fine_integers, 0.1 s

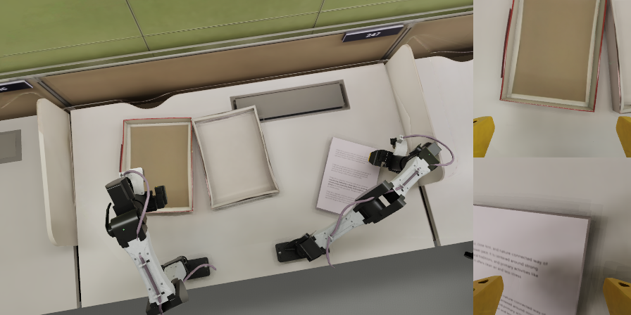R 278 -602 53, 34 26 -90, -34 -86 -38, 78. L 269 274 315, 45 -1 -89, -1 -100 1, 94. Camera 81 10 1431, 22 -4 -98, -18 -98 0
27769,-60195,5270,-27176,5765,-4101,7807,26942,27430,31497,30464,-134,7227,9400

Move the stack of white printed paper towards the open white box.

27409,-59513,3090,-27088,5938,-3877,7764,26951,27428,31515,30462,-134,7240,9400
